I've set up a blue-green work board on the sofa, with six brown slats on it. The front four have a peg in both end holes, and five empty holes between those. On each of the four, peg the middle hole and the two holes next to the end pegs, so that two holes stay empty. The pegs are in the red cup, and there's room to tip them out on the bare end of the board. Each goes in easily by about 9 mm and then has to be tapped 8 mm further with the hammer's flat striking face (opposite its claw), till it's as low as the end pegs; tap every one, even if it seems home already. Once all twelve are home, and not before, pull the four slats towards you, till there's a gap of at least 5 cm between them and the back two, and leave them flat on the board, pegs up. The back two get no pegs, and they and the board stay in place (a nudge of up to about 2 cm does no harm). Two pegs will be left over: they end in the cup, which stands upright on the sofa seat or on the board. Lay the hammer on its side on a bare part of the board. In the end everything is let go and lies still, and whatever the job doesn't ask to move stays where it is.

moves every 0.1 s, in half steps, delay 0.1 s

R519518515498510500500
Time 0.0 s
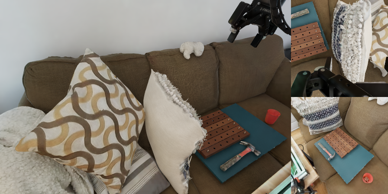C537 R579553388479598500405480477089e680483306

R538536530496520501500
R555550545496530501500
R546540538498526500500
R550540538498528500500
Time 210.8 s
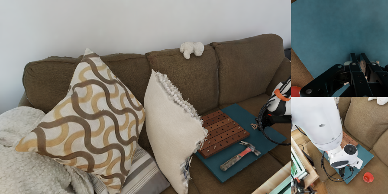C537 R698710453501600500400501496007e693544410

R500500498500500500490
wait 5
R500496488
R502492477
R501476473
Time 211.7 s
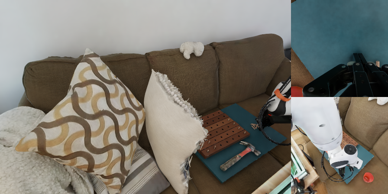C537 R698710453501600501400501496004e693544410

R499460472498502500496
R497454482496514501496
R495450495496526501496
R491456508498538500496
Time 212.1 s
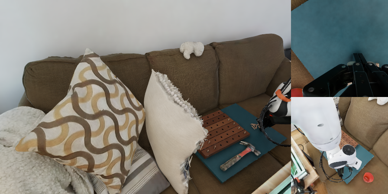C537 R698708452501600501400501501004e692543410

R488464510496548501496
R484474511494552501496
R482478512494554503496
R483482517494554503496
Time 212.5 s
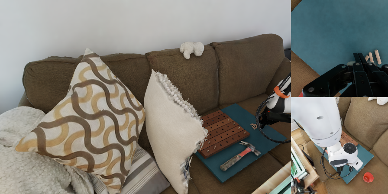C537 R698706456501600503404500529004e690541410

R486484521494554503496
R486484523494556503496
R484486523493556503496
R482488524493556503496
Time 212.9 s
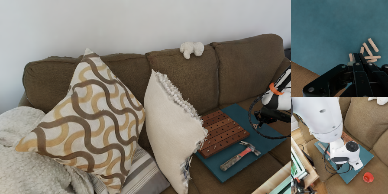C537 R697705460502600502416500555004e686541411

R484490523494556503496
R484494523494554503496
R488496523494554503496
R488498523494556503496
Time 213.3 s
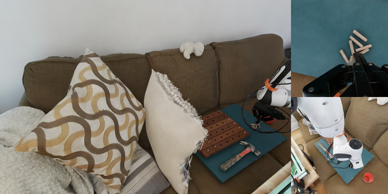C537 R695704465501600502435499576004e683541412

R490502522494556503496
R488504523494556503496
R488506523494554503496
R486506523494554503496
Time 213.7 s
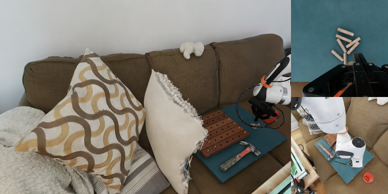C537 R694703468502600502455499589004e679542412

R486506523495554505496
R487514517495542505496
R490520510495530505496
R493524503495520505496
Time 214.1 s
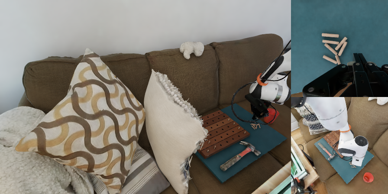C537 R693704472502600503476498597004e676544413

R494526499494512503496
R493524495493508503496
R493522495494506503496
R491518496495504505496
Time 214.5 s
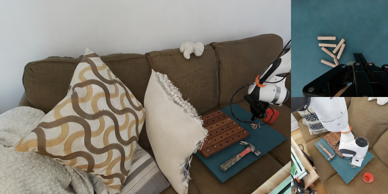C537 R694707472503600502480498598004e676547414

R491516496495504505496
R491514498495504505496
R491510498495504505496
R491506496495502505496
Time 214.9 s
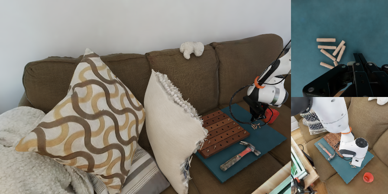C537 R694709472503600502480498598004e675549414

R491504496495502505496
R491502494495502505496
R491502496495502505496
R493500497
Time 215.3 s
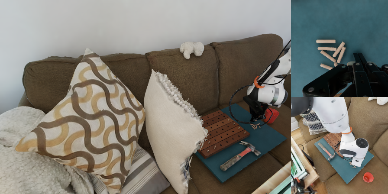C537 R693709472501600500482500598004e675549414

R496500499
hold
R500500498500498500520
R500500498500498500520
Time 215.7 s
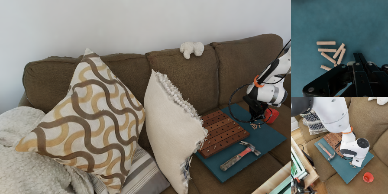C537 R693709472500600499482501598006e675549414

R500500498500498500518
R500500500500500500508
R502500500504500487500
R506498501507500472500
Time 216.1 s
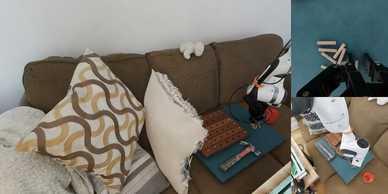C537 R693709472501600499481501598024e672550414

R511496502509500460500
R508496501512502453500
R508494501513502449500
R514492499515502448500
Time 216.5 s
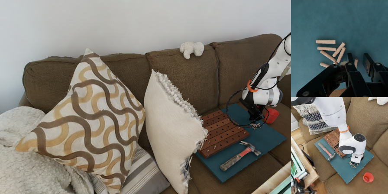C537 R693709472520598501480503598024e657553413

R520492500515502448500
R525492502517502450500
R529492503517502450500
R531492502515502450500
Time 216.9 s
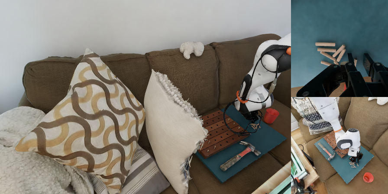C537 R693709472543590507480502598024e635562407

R527494503511502463500
R520496507510502478500
R518500507506504489500
R520500507503504495500
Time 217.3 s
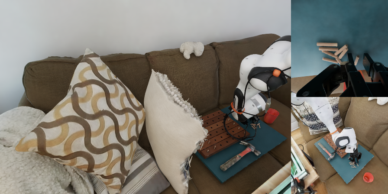C537 R694709472556582510479502598024e623570400

R520498509504506497500
R515500505
R511502504e514496512
R509506502e516496511
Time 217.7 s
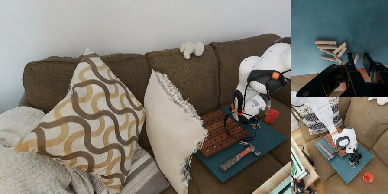C537 R695708472557582511480501598024e623571399

R511504502
R511504502
R511504502
R509504502
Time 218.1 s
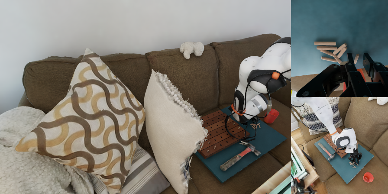C537 R696709472557581511481501598024e624571400

R506502501
hold
hold
R493502497
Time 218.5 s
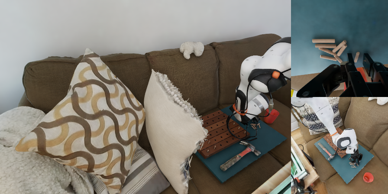C537 R698709473558581510482500598024e625571401

R493502497
R493502497
R493502497
R493502497
R493502497
R493502497
R493500497
R493500497
R493500497
R495500497
R497500496
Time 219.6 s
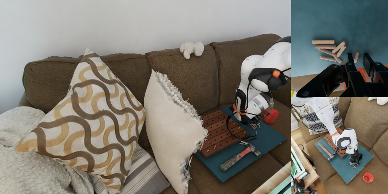C537 R697709473557582510482500598024e625571401

hold
R500500498500498500476
R500500500500498500476
R502500500500498500480
R504500499500498500490
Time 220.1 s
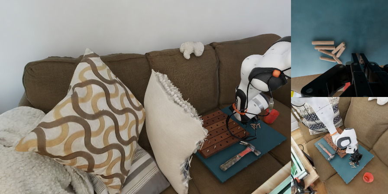C537 R696709473557582510482500598004e625571401

R508500499
R508500499
R508500499
R508500499
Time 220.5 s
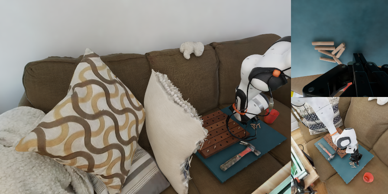C537 R696709473556582511482500598004e625571401

R508500499
R508500499
R508500499
R508500499
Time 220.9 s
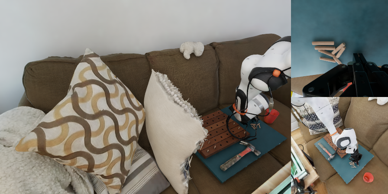C537 R696709473556582511481500598004e625570401

R508500499
R508500499
R508500499
R508500499
R508500499
R504476497498502500496
R502454498498500502496
R478428492495500515496
R451406487491498526496
R421394480487498539496
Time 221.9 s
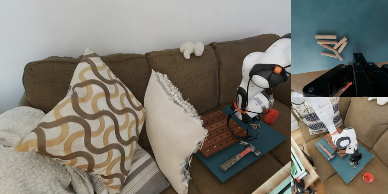C537 R694703472551585510479501598004e629560403

R405388473484496548496
R398400468483496552496
R399416462481494552496
R433440466485496537496
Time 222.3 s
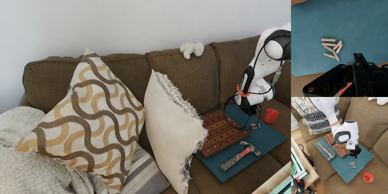C537 R681693471530595506476502597004e638542406

R435462459484496535496
R430482452481496538496
R417496446477496543496
R412498445476496545496
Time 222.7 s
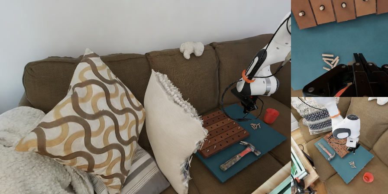C537 R669689468510600501471502596004e653530407

R415498447476496547496
R413500447474496548496
R411504445475498549496
R409508446473498550496
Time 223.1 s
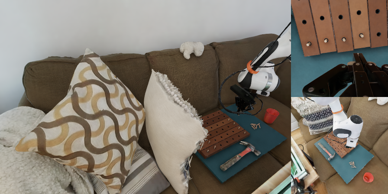C537 R656687464485599493466502594004e668527408

R405512449473498550496
R401518451473498550496
R399526452473498550496
R395534450473498552496
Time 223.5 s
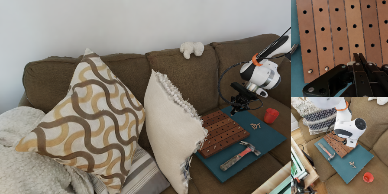C537 R641684459459590482461501592004e682529408

R393538451471498552496
R393540451471498554496
R398546456471498550496
R407550458472498548496
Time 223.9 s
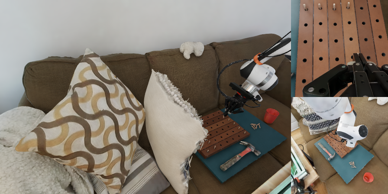C537 R629684455442577474457498590004e689537409

R429550466476500535496
R443556468479502528496
R451560468480502524496
R455558468480502522496
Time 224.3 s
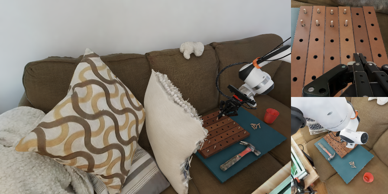C537 R622688453432566470456496590004e693547410

R462554468479502518496
R468552469480502512496
R474550470483502507496
R478544468485502505496
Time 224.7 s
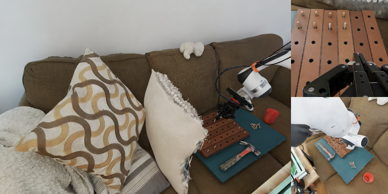C537 R620692454428562468456494590004e693554411

R479540465484502503496
R481538463482502503496
R481538463482500503496
R481538463484500503496
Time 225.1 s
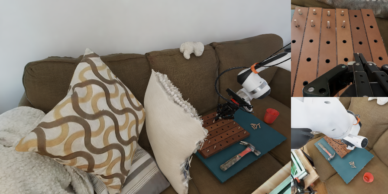C537 R620693454427561469456494590004e694555411

R481540463484500501496
R481538461484500501496
R482538461484500501496
R482538461484500501496
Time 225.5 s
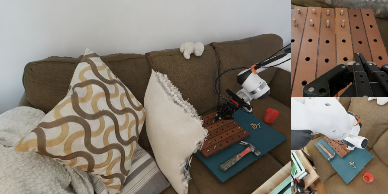C537 R620693454427561469456494590004e694556411

R482538461484500501496
R482538459484500501496
R482538459484500501496
R482536459484500501496
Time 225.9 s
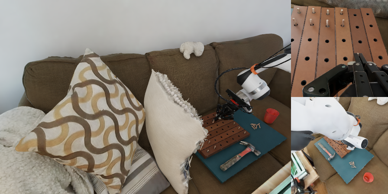C537 R619694454427561469456494590004e694557411

R482536461484500501496
R482536461484500499496
R482536461484500499496
R486536466486500499496
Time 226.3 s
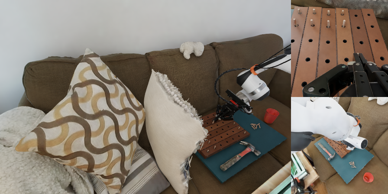C537 R618695452426559467456495590004e693559411

R492528477487500498496
R496516491491500498496
hold
R503496506
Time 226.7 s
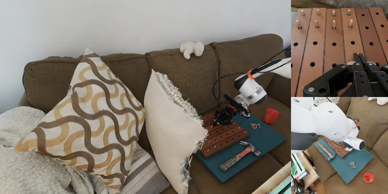C537 R617699449426557464456500590004e691562412

R504494501
R504496497
R503496495
R503496495
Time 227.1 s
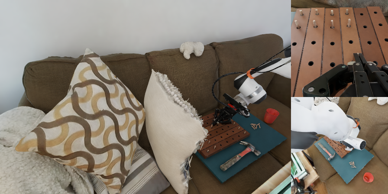C537 R617699450427558464456500590004e690562412

R501494496
R501494496
R501494496
R501494496
R501494496
R501496496
R501496494
R501498496
hold
R502502500
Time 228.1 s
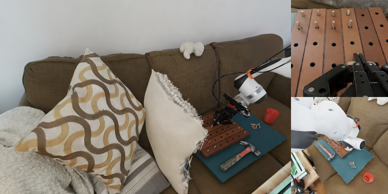C537 R617699449427558464456501590004e690561412

R502504500
R502504502
R500504502
R500506502
R498506502
R498506500
R498506500
R498508502
R498508502
R498508502
R498510502
R498510502
R498508502
R498508502
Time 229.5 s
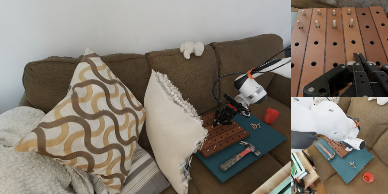C537 R617699449427558464456501590004e691562412

R499508504
R499508504
R499508504
R499510504
R499510504
R499512504
R499512504
R499514504
R499516504
R498518502
R498520502
R498520502
R498520502
R498520502
R498520502
R498520502
R498520502
R498520502
R498520502
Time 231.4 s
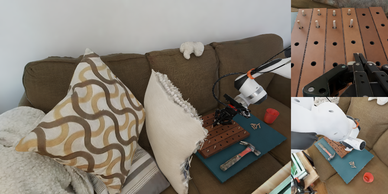C537 R617699449426557464456500590004e691562412

R498520502
R498520502
R498520502
R500520502
R500520502
R499512504
R499502504
R499500504
R499500504
R499500504
R499500504
R499500504
R499500504
hold
R498498500
hold
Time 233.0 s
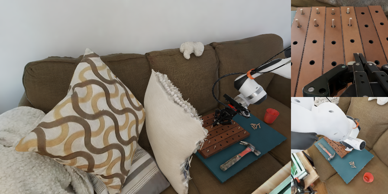C537 R617700450427558465456500590004e690563412

hold
R498498500
R500500500
R500504500
R500508498
R500512498
R500516500
R500514500
R500510500
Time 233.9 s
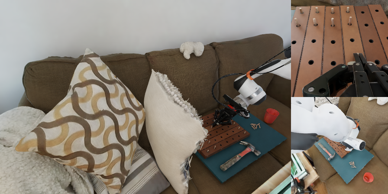C537 R617702450426558465457500590004e690564412

R502506498
R502504498
R502504498
R502504498
R502504498
R502504498
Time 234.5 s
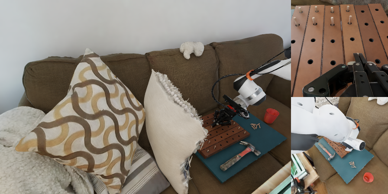C537 R617702450426558465457500590004e690564412

R502504498
R502504498
R502504498
R502504498
R502504498
R502504498500500498514
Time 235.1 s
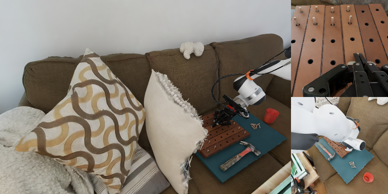C537 R617702450426557464456500590004e690564412

R502504498500500498509
R502504498500500498508
hold
R511474504502500500500
